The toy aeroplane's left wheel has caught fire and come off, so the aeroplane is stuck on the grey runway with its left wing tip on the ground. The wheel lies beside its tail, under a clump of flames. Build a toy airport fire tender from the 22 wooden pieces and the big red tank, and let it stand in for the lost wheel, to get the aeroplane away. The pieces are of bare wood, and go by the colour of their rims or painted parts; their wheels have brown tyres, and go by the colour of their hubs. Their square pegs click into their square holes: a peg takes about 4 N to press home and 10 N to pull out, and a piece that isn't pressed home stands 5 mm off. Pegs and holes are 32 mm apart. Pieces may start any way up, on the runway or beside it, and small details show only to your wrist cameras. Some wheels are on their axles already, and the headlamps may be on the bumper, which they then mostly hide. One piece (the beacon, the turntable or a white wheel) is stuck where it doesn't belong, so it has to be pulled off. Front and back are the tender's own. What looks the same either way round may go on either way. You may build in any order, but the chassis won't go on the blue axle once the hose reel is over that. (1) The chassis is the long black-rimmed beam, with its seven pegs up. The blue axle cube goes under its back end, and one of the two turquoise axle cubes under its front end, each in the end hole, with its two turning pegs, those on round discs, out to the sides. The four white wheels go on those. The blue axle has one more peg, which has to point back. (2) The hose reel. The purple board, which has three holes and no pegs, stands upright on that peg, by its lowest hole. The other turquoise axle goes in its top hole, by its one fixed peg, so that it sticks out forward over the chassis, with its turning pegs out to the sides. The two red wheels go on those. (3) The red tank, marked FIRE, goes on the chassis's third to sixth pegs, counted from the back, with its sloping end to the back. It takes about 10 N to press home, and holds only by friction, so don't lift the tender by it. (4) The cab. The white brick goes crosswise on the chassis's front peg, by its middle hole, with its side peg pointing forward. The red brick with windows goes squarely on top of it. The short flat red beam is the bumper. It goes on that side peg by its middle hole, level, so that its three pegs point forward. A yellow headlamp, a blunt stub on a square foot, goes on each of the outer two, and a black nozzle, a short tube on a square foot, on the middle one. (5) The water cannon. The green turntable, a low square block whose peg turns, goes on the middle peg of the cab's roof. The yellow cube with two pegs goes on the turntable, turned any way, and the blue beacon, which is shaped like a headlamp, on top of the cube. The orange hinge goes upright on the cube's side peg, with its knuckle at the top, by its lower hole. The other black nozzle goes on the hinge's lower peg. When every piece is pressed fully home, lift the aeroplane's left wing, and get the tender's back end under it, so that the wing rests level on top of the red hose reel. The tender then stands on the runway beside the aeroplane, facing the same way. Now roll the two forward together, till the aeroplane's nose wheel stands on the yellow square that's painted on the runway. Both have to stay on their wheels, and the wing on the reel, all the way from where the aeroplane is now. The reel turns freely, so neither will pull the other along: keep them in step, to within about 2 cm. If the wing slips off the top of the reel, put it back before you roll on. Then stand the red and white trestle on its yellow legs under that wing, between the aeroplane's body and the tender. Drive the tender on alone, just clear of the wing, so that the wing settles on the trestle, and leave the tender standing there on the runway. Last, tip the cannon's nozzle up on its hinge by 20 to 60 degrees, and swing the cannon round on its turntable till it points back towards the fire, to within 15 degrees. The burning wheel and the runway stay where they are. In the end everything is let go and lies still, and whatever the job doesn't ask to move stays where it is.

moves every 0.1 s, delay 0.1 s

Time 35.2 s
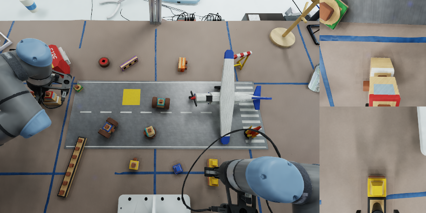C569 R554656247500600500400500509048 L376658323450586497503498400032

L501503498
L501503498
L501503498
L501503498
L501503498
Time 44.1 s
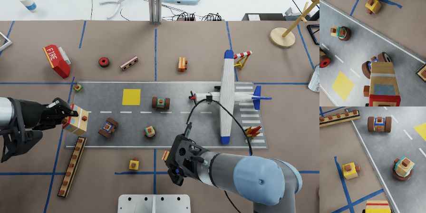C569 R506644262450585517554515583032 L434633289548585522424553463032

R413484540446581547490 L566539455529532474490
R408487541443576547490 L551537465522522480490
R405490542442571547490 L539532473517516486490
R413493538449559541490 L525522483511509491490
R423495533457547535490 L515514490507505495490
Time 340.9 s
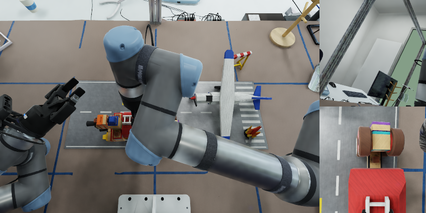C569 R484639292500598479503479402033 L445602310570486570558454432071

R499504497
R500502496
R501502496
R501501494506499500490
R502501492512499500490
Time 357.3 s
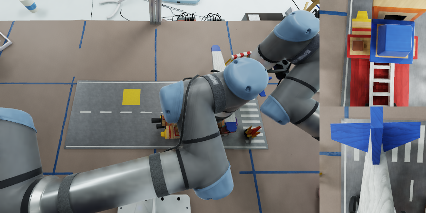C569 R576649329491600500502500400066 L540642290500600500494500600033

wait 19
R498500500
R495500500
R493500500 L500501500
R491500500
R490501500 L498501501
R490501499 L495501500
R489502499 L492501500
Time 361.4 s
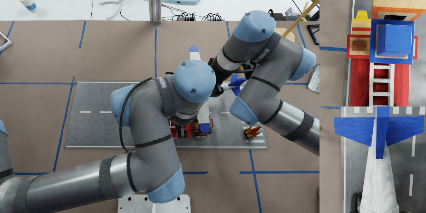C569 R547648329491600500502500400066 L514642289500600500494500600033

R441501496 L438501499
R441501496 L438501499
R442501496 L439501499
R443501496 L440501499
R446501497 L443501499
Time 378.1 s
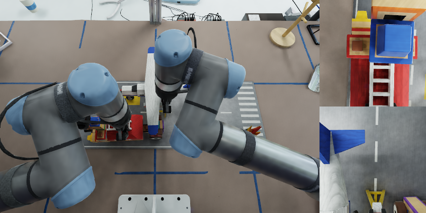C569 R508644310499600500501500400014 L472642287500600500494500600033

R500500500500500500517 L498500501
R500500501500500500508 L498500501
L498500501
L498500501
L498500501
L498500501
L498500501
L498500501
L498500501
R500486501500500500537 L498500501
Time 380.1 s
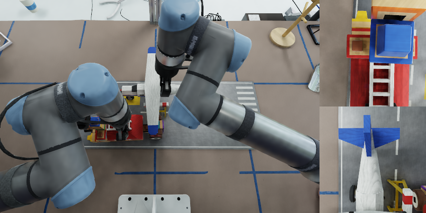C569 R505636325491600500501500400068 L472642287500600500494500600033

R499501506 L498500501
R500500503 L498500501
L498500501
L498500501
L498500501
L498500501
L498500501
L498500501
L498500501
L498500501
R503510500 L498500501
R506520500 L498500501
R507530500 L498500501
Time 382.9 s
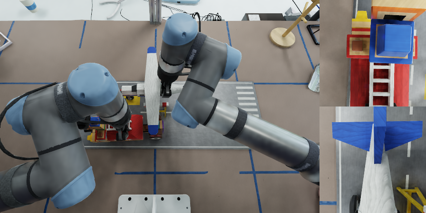C569 R506649327490600500501500400051 L472642287500600500494500600033

L498500501
L498500501
L498500501
L498500502
L498500501
L498500501
L498500501
L498500501
L498500501
L498500501
L498500501
L498500501
L498500501
L498500501
L498500501
L498500501
L498500501
L498500501
L498500501
R500500500 L496500501
R500499501499500499490 L494501501
L488501500
L483501499
L474501499
L466501499
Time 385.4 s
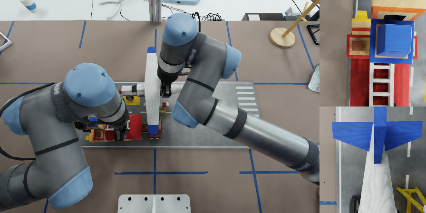C569 R506649327491600500501500400051 L469642287500600500494500600033

L460501498
L457501498
L459501498
L462501499
R500499500501500501490 L470501499
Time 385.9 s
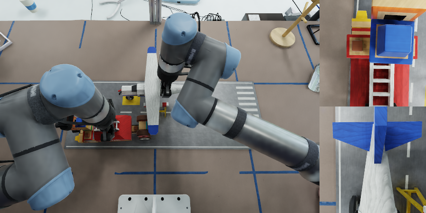C569 R506649327491600500501500400051 L458642287500600500494500600033

R501500499502500501490 L476500499
R501501498504500502490 L484501500
R502502496505500503490 L489501500
R502502495507500503490 L493501500
R502502495507500503490 L496501500
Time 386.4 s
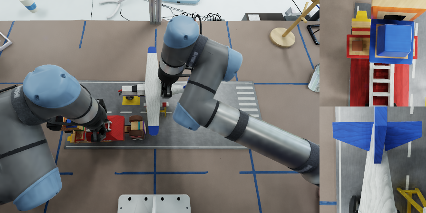C569 R506649326489599503501503400051 L453643286500600500494500600033

R502502496506500502490 L496501500
R501501496505500502490 L497501500
R501501498504500501490 L497501500
L497501500
L497501500
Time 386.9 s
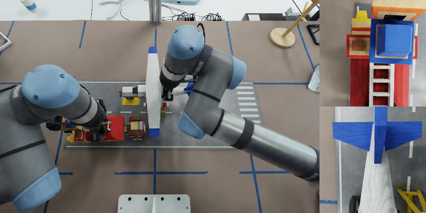C569 R507650326487599509501509400051 L453643286500600500494500600033

L497501500
L497501500
L497501500
L497501500
L497501500
L497501500
L497501500
L497501500
L497501500
L497501500
R500500499500500500514 L499501500500500500516
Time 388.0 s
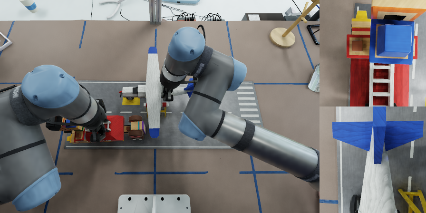C569 R507650326487599509501510400051 L453643286500600500494500600033

R500500500500500500510 L500500500500500500516
R502484499500500500510 L500486500500500500516
R503469497500500500510 L499472500500500500516
R503447497500500500506 L493448500500511498511
R504430499 L486428500501521495500
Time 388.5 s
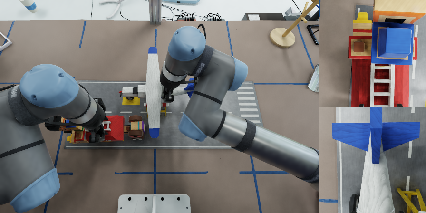C569 R507646325487599509501510400061 L453639286500600500495500600049

R503431500 L476421500503541491500
R501436501 L467419499505556488500
R500453501 L461429498508570485500
R499469501 L458439498511578484500
R499481501 L458453498515583483500
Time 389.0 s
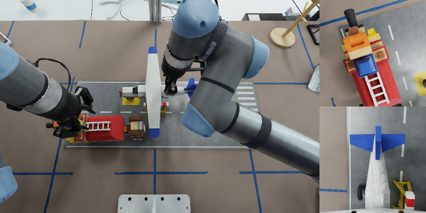C569 R508629324487599509501509400061 L444617286512599501545494589049

R499489501 L458463497518585482500
R499493501 L459474498522585482500
R499494501 L459481498525585482500
R499495501 L458489498529584483500
R499497501 L458495498532583483500
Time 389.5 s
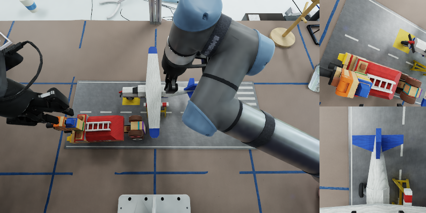C569 R508627324487599509501510400061 L432608286532595501593469519049

R499498501 L457504498536582483500
L457510498539580483500
L456518498542578483500
L455525498545577483500
L455535498546572484500
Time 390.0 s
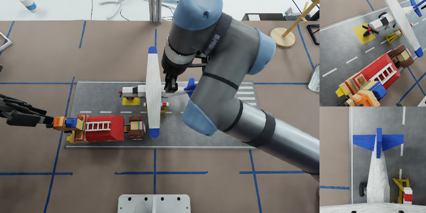C569 R508627325487599509501510400061 L420611285550586502565464433049

L455544498546567485500
L462543498538553487500
L469540498530540490500
L479529498520525493500
L487519498512515496500
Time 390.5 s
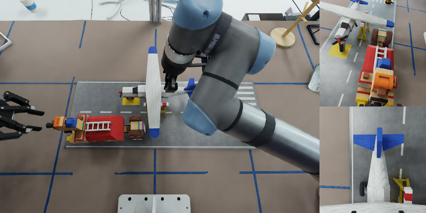C569 R508627325487599509501510400061 L409623285563578501510493401049

L493510498506508498500
L496505499503504499500
L498502499
hold
hold
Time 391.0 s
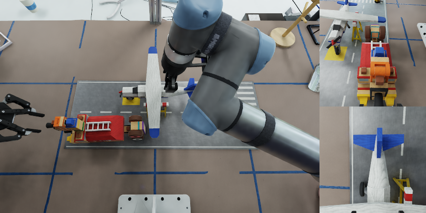C569 R508627325487599509501510400061 L407626285565576501504498400049

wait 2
L509504500
L518509501
L526516501
L531521502
L529522502
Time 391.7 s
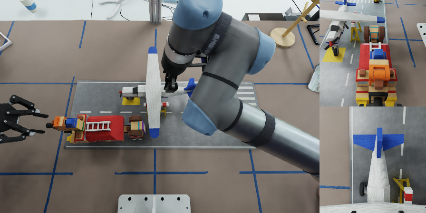C569 R508627325487599509501510400061 L411628285565576501503499400049

L525522502
L518516501
L511511501
L506506501500499500460
L503503501500499500460
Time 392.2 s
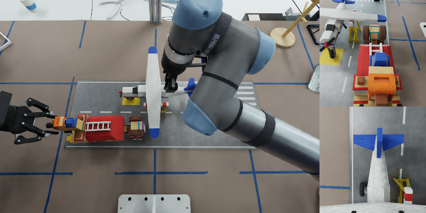C569 R508627325487599509501510400061 L417634285565576501503498400049

L502501501500500500460
hold
L501500501500500500466
L501500501500500500469
L501500501500500500469
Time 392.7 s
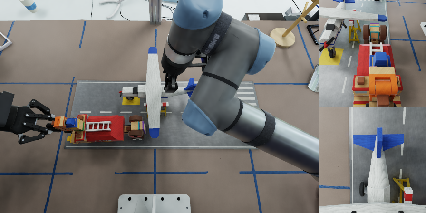C569 R508627325487599509501510400061 L418634285565576501503498400032

L501500501500500500469
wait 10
L496499500500500509490
L492497500500500518490
L489496500500500527490
L486494499499500534490
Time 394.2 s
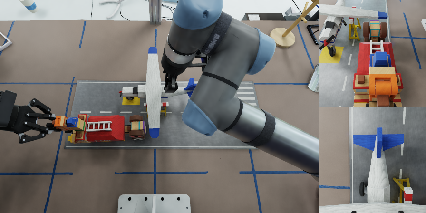C569 R508627325487599509501510400061 L417634285558582501504499400032

L485492496498496537490
L485491491497492538490
L487490484495483536490
L489490479495475534490
L493490473493467530490
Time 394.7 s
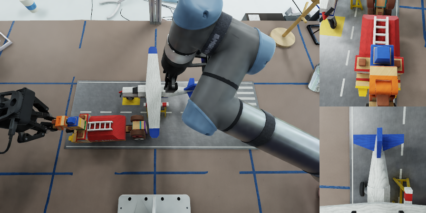C569 R508627325487599509501510400061 L413632284523597502514499401032

L497490470493462527490
L505492468493455520490
L511494466494450513490
L519497467496445507490
L524498468498443503490
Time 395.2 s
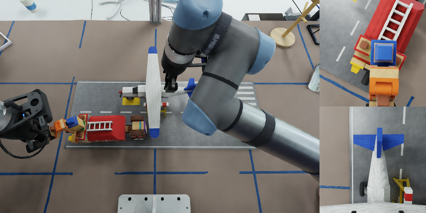C569 R508627325487599509501510400061 L414629275500600499556499417032

L529499471499442501490
L533500474500441501490
L536500479500441500490
L538500483500441500490
L540500488500440500490
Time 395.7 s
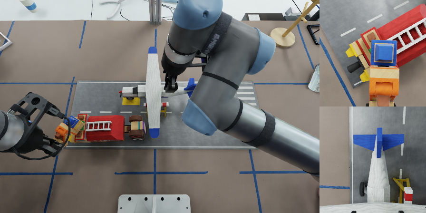C569 R508627325487599509501510400061 L423629268500600499594500465032

L541500492500440500490
L541500498499440500490
L542500502499441500490
L541500508499441500490
L540500512500441500490
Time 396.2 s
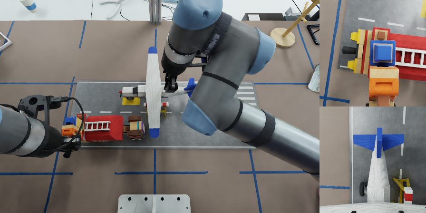C569 R508627325487599509501510400061 L435629267500600499596500527032

L537501517500441500490
L535500521500441499490
L531500527500440499490
L528500530500440499490
L523500534500440500490
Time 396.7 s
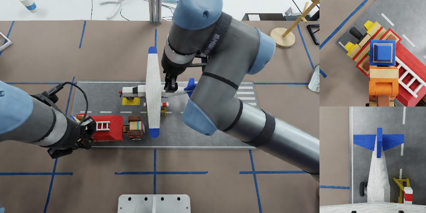C569 R508627325487599509501510400061 L445629273501600499563500578032

L519500536499440500490
L514500535499445500490
L510500533499450500490
L507500524500464500490
L504500515500476500490
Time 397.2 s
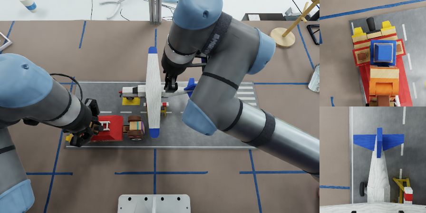C569 R508627325487599509501510400061 L450629283501600500510500600032

L503500508500487499490
L502500503500494499490
L502500501
hold
hold
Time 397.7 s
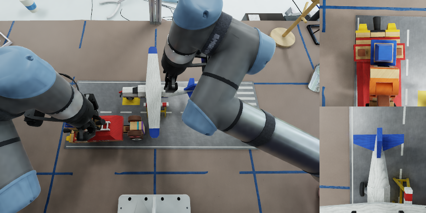C569 R508627325487599509501510400061 L450629285501600500499500600032

L501500499500500500521
L501500499500500500521
L501500499500500500521
L501500499500500500521
L501500499500500500514
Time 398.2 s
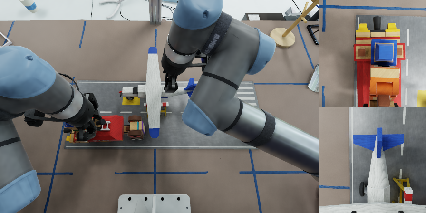C569 R508627325487599509501510400061 L451629285502600500499500600052

hold
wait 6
L500486501
L500473501
L503457501
L506444501
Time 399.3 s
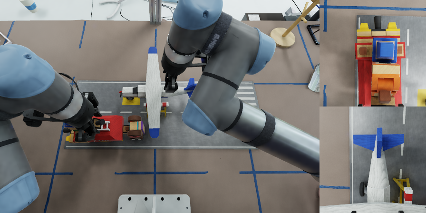C569 R508627325487599509501510400061 L451626285502600500499500600052

L507445501
L508450501
L505465501
L503478501
L501488501
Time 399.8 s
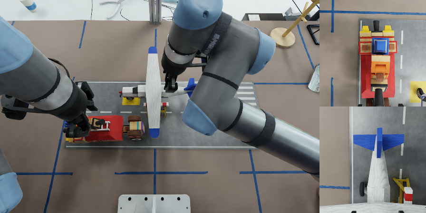C569 R508627325487599509501510400061 L453611285502600500499500600052

L500494501
L500497501
L500498501
hold
hold
